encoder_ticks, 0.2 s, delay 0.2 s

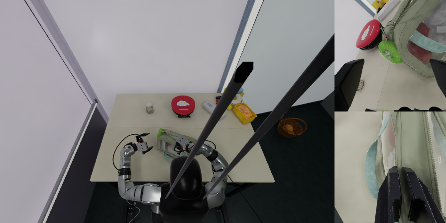R joints -63 -38 29 -15 84 77 -18, 299 14 157, 40 60 -69, 83 -56 0, 4. L joints -17 50 13 4 -10 -18 -63, 321 190 191, 60 -73 -32, -70 -28 -66, 82. Camera -115 50 1042, 62 4 -78, 4 -100 -2
1330,1620,2375,1876,3003,2929,1838,4,1851,2621,2201,2097,1938,1848,1334,82

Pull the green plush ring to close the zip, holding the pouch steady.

1329,1458,2457,1803,2849,2811,2173,0,1895,2575,2237,2178,2073,1517,1391,82
